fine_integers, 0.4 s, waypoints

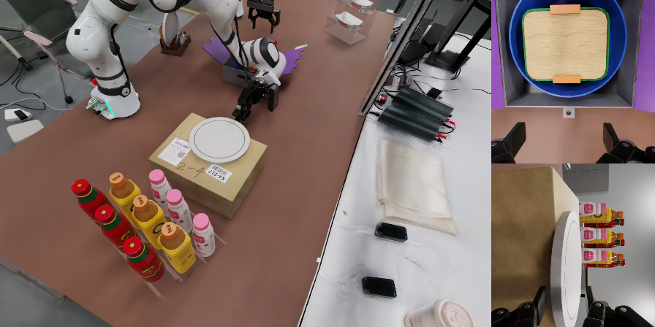R 538 -485 159, -4 -99 -15, 0 -15 99, 47. L 387 97 188, 0 1 -100, -100 -9 0, 84. Camera 846 -1122 841, -22 55 -80, 90 44 6
53833,-48536,15919,17245,-309,-348,4730,38678,9661,18754,-23143,21173,95,8439

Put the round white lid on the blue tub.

53613,-50267,15552,17441,-195,-259,4730,38637,9699,18701,-23128,21198,120,8513
